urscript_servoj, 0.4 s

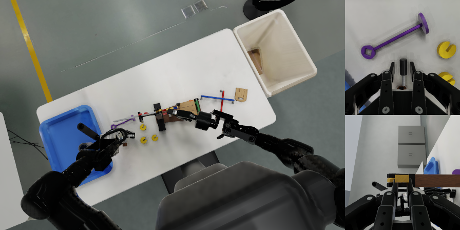R joints 5 -6 41 69 -71 8 31, 333 23 205, 58 82 1, 1 1 -100, 15. L joints -65 25 32 -75 -119 24 -18, 331 278 22, 12 -4 -99, -37 -93 -1, 34. Camera 235 51 926, 11 -4 -99, -33 -94 0
servoj([0.0839, -0.1114, 0.7203, 1.2016, -1.2381, 0.1440, 0.5408]) # right
rq_move(211) # right
servoj([-1.1409, 0.4418, 0.5498, -1.3010, -2.0847, 0.4229, -0.3153]) # left
rq_move(157) # left

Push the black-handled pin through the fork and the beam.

rq_move(255) # right
servoj([-1.1226, 0.4230, 0.5474, -1.2724, -2.0816, 0.4147, -0.3059]) # left
